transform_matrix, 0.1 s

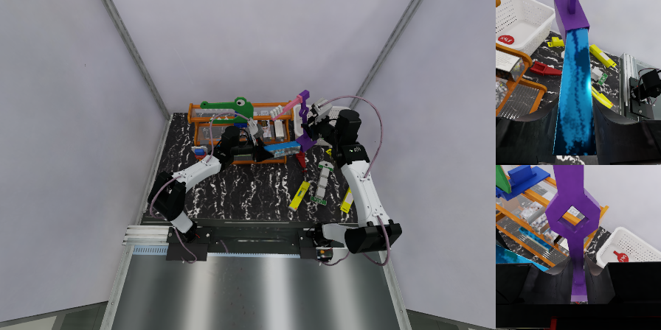R 382 -192 368, 80 54 -25, 59 -79 18, 16. L 316 -61 261, 20 -97 -13, -94 -23 26, 37. Camera -152 17 975, 49 2 -87, 3 -100 -1
right matrix: 0.100 0.587 0.804 0.382 0.293 -0.789 0.540 -0.192 0.951 0.181 -0.251 0.368; gripper: 0.016
left matrix: 0.286 -0.936 0.204 0.316 -0.069 -0.232 -0.970 -0.061 0.956 0.263 -0.131 0.261; gripper: 0.037

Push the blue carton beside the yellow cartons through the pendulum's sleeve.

right matrix: 0.179 0.548 0.817 0.377 0.246 -0.829 0.503 -0.193 0.952 0.111 -0.284 0.348; gripper: 0.000
left matrix: 0.282 -0.930 0.237 0.319 -0.059 -0.263 -0.963 -0.060 0.958 0.258 -0.129 0.263; gripper: 0.027
